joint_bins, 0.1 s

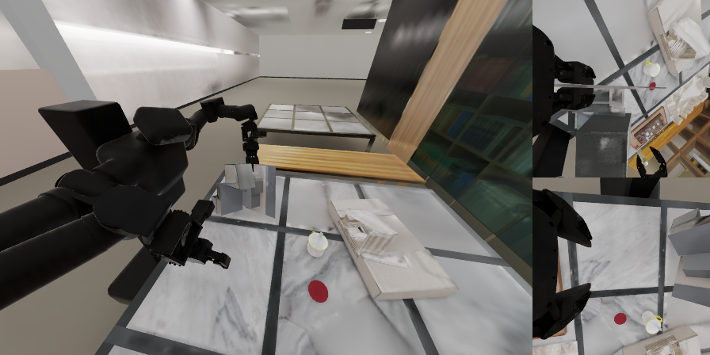R joints 19 -99 -30 -150 -45 60 50, 308 -244 303, 10 23 -97, 99 -5 9, 82. L joints 106 80 121 -126 98 67 -24, 320 295 335, 21 -55 -81, -60 -73 33, 7. Camera 524 -476 856, -13 80 -59, 99 17 1

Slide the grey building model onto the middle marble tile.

130 123 124 129 121 126 127 255 132 131 122 131 136 122 131 0
